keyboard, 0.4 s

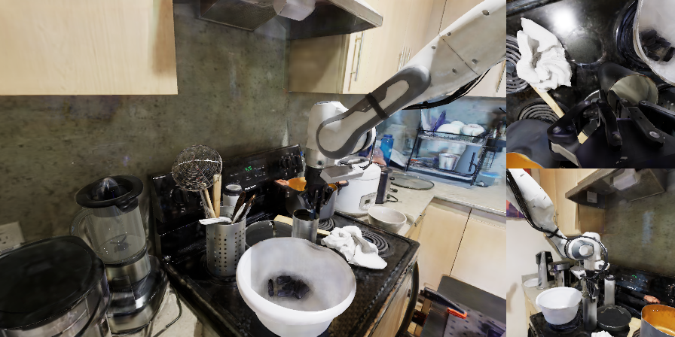R 205 382 727, 4 100 1, -86 4 -52, 8. Camera 548, 1 31 95, 100 -3 0

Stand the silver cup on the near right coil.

> r1 x8
